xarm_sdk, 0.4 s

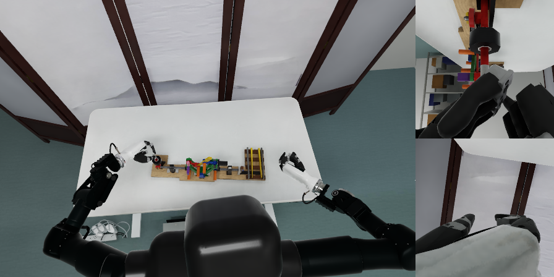R 391 -347 219, 94 -18 -29, 13 97 -18, 26, tips -18 139 186, -14 181 189, -25 143 149, -46 148 144, -68 151 138. L 450 215 156, -8 -85 -52, 100 -9 0, 9, tips 45 124 189, 46 176 195, 49 130 149, 69 135 140, 89 138 130. Camera -7 12 1143, 47 -3 -88, -7 -100 0
right.set_servo_cartesian([391.4, -347.4, 218.6, -147.8, 69.8, -157.1])
right.set_gripper_position(236)
right.move_thumb(-18.1, 139.2, 185.7)
right.move_index(-13.5, 180.7, 188.7)
right.move_middle(-25.0, 142.7, 149.4)
right.move_ring(-46.4, 147.6, 143.6)
right.move_little(-67.7, 150.8, 138.2)
left.set_servo_cartesian([449.8, 215.4, 155.9, 179.5, 58.9, 84.4])
left.set_gripper_position(77)
left.move_thumb(44.7, 124.1, 188.5)
left.move_index(45.7, 175.8, 194.5)
left.move_middle(49.4, 130.4, 148.5)
left.move_ring(69.4, 134.5, 140.3)
left.move_little(89.4, 138.0, 129.5)

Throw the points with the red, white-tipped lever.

right.set_servo_cartesian([391.4, -347.5, 218.6, -147.8, 69.8, -157.1])
right.set_gripper_position(246)
right.move_thumb(-18.1, 139.3, 185.6)
right.move_index(-13.6, 180.3, 188.7)
right.move_middle(-25.0, 142.7, 149.3)
left.set_servo_cartesian([446.8, 188.4, 153.4, 179.3, 47.6, 83.9])
left.set_gripper_position(0)
left.move_thumb(44.7, 124.0, 188.5)
left.move_index(45.7, 176.0, 194.5)
